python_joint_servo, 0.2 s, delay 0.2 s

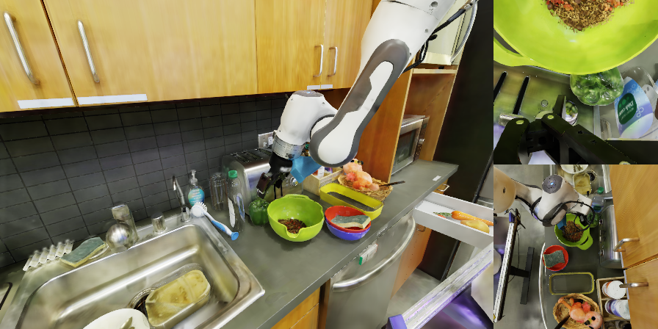R joints 24 11 1 -141 -24 174 26, 505 266 300, 36 13 -92, -36 93 -1, 86. Camera -16 584 630, 85 -39 -35, -44 -90 -6
arm.servo_j([0.424, 0.190, 0.013, -2.462, -0.421, 3.035, 0.462])
arm.gripper.move(0.086)

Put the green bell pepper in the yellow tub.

arm.servo_j([0.490, 0.221, -0.061, -2.437, -0.500, 3.068, 0.550])
arm.gripper.move(0.087)
